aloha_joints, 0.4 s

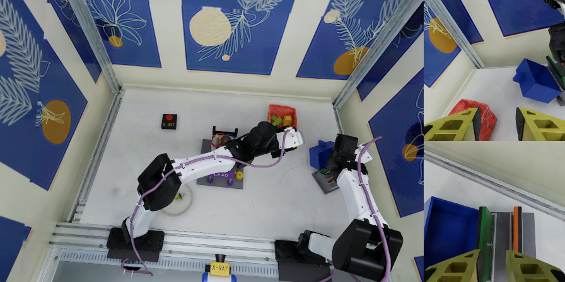R joints -12 73 50 -31 27 43, 302 -453 152, 41 -57 -72, -87 -47 -12, 18. L joints -57 117 96 8 3 26, 336 -228 268, 48 -85 -24, -84 -36 -42, 29. Camera -119 40 946, 52 2 -85, 7 -100 2
[-0.994, 2.041, 1.674, 0.136, 0.061, 0.460, 0.31, -0.208, 1.274, 0.878, -0.541, 0.480, 0.746, 0.19]

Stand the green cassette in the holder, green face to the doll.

[-0.994, 2.041, 1.674, 0.136, 0.061, 0.460, 0.31, -0.345, 1.560, 1.250, -0.906, 0.206, 0.714, 0.18]
